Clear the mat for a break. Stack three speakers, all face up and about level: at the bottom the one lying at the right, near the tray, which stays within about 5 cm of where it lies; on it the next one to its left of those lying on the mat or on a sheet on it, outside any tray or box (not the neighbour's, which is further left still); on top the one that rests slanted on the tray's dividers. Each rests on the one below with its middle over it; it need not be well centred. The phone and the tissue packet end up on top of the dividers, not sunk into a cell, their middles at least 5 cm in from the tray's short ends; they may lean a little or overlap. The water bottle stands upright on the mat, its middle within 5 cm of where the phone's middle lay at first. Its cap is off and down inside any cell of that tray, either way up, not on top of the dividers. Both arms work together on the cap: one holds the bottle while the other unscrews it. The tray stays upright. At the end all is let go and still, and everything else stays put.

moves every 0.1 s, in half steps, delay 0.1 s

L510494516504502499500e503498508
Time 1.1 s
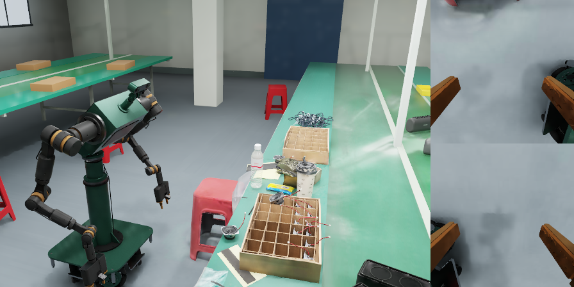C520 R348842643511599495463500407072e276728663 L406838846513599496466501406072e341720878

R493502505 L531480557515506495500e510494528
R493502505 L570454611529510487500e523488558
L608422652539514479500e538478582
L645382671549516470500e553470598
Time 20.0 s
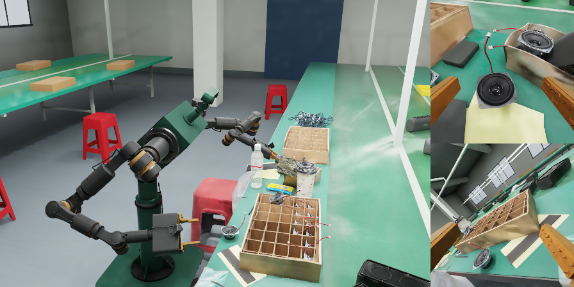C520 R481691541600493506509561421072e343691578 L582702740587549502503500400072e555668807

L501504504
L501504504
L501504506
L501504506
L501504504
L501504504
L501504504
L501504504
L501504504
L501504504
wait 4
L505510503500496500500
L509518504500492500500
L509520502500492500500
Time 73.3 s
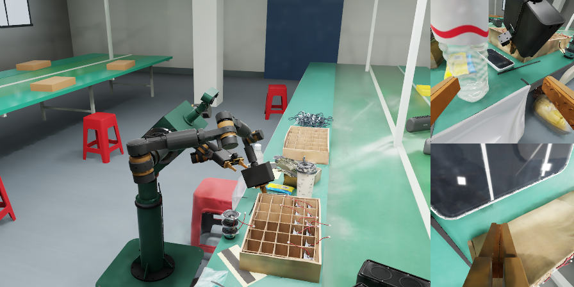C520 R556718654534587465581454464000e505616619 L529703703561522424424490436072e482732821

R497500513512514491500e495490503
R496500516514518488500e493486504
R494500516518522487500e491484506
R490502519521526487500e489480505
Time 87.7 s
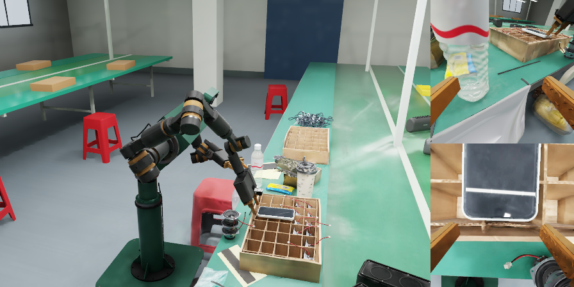C520 R538702602540591489475500403072e476583565 L529703703561522424424490436072e482732821

R497472503
R498480500
R500492500
hold
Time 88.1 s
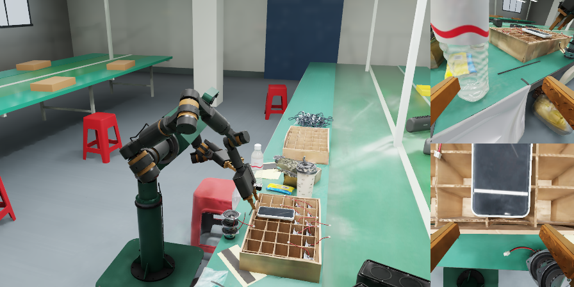C520 R538698602541591489475500403072e473582563 L529703703561522424424490436072e481732821

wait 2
L514494507499496494500e491500506
L541480525495484481500e470498513
L554476536495476472500e456498515
L538486530499482478500e464498513
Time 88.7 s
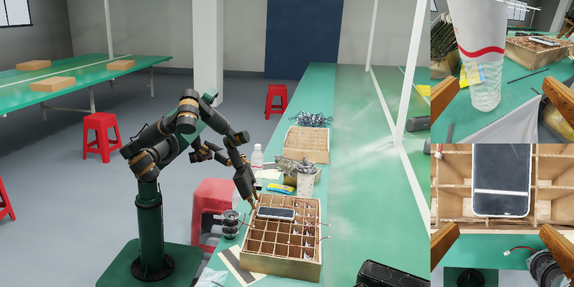C520 R537698602541591489475500403072e473582563 L535699707569513429428496430072e478732823

L514498513500494492500e483498508
L500502502
L500502500
hold
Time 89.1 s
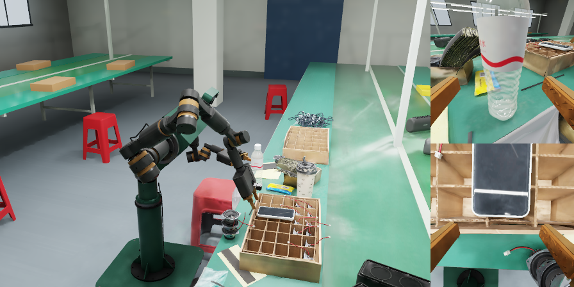C520 R537698602541591489475500403072e473582563 L538698709573508432432500427072e475732823

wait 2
L508500492
L517500484
L518498481
L520498479
L513498486
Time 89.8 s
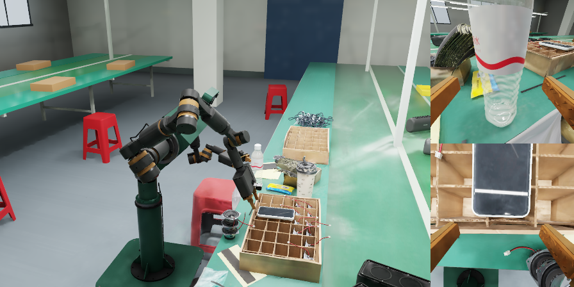C520 R538698602541591489475500403072e473582563 L541699705573509432432499427072e478733820

L514498488
L519500483
L520498481
L520500481
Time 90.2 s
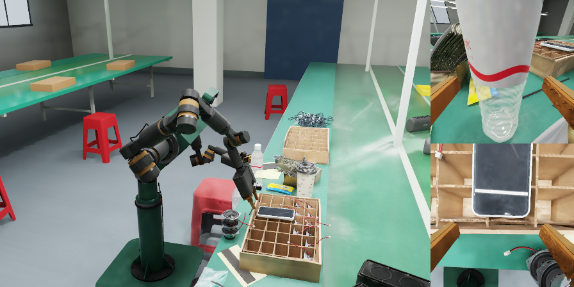C520 R538698602541591489475500403072e473582563 L544699703573509432432499427072e481734816

L520500481
L519498483
L517498486
L515498486
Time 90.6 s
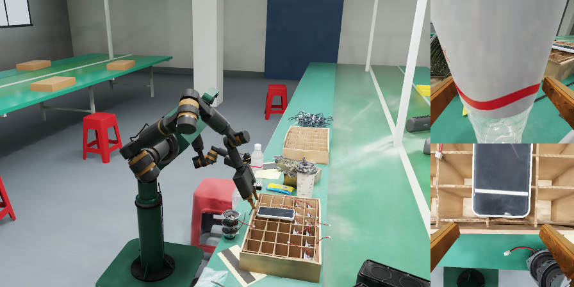C520 R538698602541591489475500403072e473582563 L549699698573508432432499427072e486735812

L510498489
L505500497500500500493
L502500500500500500493
L500500500500500500485
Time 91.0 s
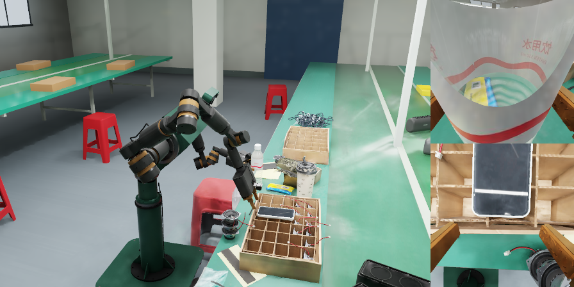C520 R538698602541591489475500403072e473582563 L550699697573508432432499427066e487735811

L500502500500500500485
L500502500500500500485
L500500500500500500493
L500500500500500500493
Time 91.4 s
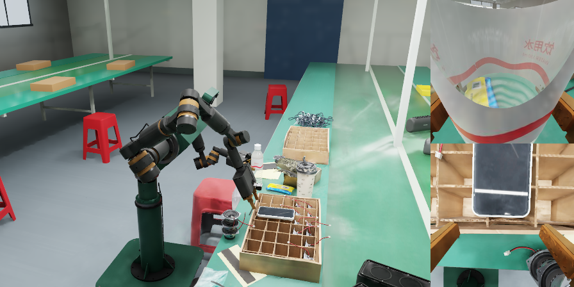C520 R538698602541591489475500403072e473582563 L550699697573508432432499427061e488735810

L496490501500500500493
L492478502
L492474502
L492472500
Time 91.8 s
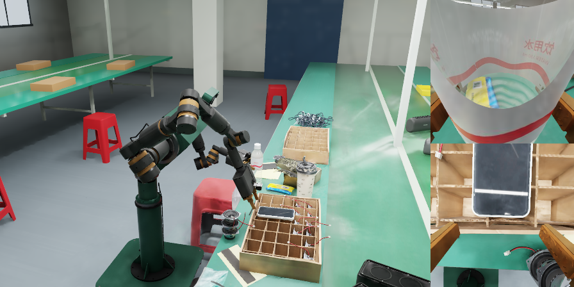C520 R538698602541591489475500403072e473582563 L549696698573510433432500426061e489735809

L492472500
L492470502
L496482501
L500494498
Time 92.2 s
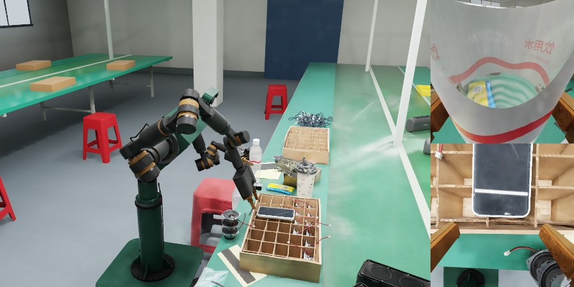C520 R538698602541591489475500403072e473582563 L548691698573509432432499426061e490735805

hold
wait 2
L503504489e510500489
L512512456e529498468
L523518418500502502490e555492439
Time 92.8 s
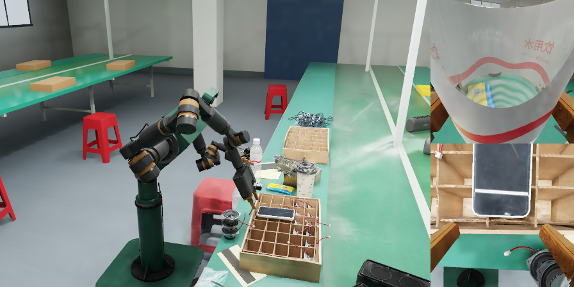C520 R538698602541591490475500403072e474582563 L549692694573509433432499426061e495734801

L534520393e573482421
L541514381e581472411
L542506383500498498490e581462409
L541498398e573458417
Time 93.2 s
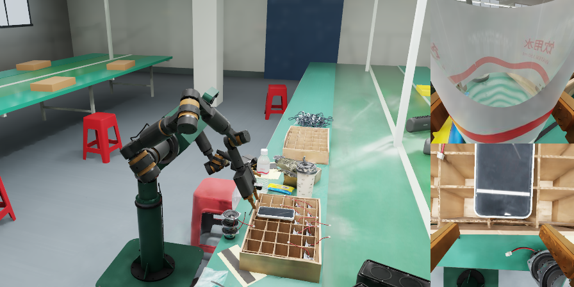C520 R538698603541591490475500403072e474582564 L557697673573511433432499426061e506731788

L535490422499498496490e554462434
L522490454e531474458
L508494482e512490483
hold
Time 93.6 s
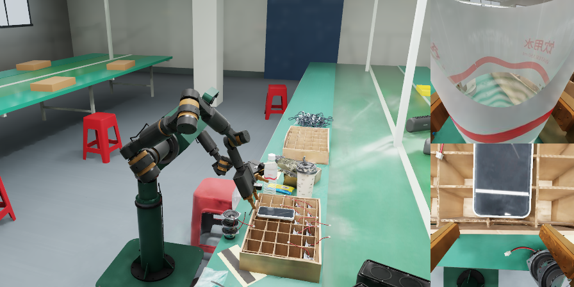C520 R538698602541591489475500403072e474582563 L562696658574509433433500426061e517724776

hold
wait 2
L500504500
L500506500
L500508500
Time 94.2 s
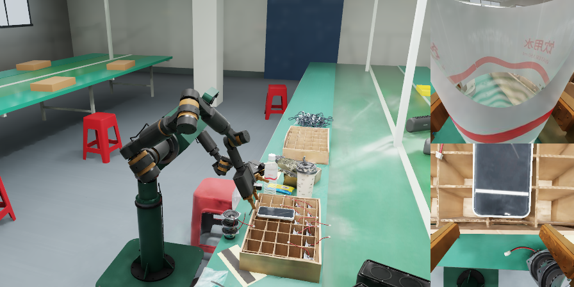C520 R538698602541591489475500403072e474582563 L563697658574509433433500426061e517724775

L500506500
L498506500
L500506500
L500506502
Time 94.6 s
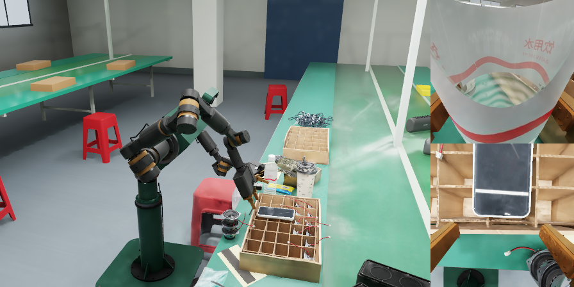C520 R538698602541591489475500403072e474582563 L562698658574509433433500426061e517724776

L500506502
L500506500
L500506500
L500504500
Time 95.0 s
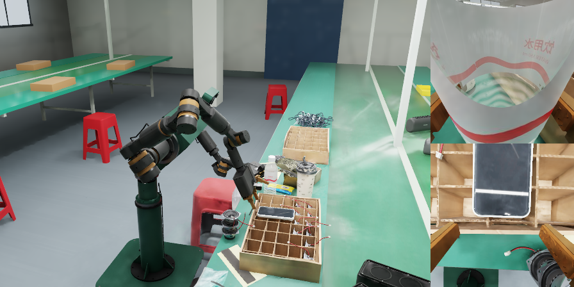C520 R538698602541591489475500403072e474582563 L563699658574509433433500426061e516725776

L500506500
L498506500
L500506500
L500506500
